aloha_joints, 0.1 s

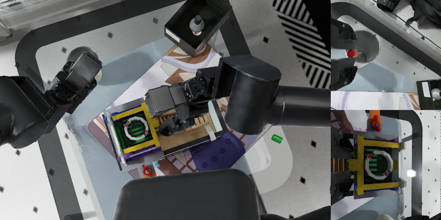R joints -33 -44 58 -132 -4 65 51, 312 -35 184, 0 50 -87, 100 0 0, 22. L joints 81 141 49 -107 85 22 25, 495 114 169, 52 -26 -81, -77 -55 -32, 15. Camera 130 16 1174, 20 -7 -98, -33 -94 0
[1.417, 2.465, 0.848, -1.865, 1.476, 0.386, 0.442, 0.18, -0.570, -0.771, 1.004, -2.306, -0.070, 1.126, 0.882, 0.26]

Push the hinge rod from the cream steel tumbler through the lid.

[1.366, 2.446, 0.859, -1.908, 1.503, 0.419, 0.444, 0.00, -0.570, -0.771, 1.004, -2.306, -0.070, 1.126, 0.882, 0.00]
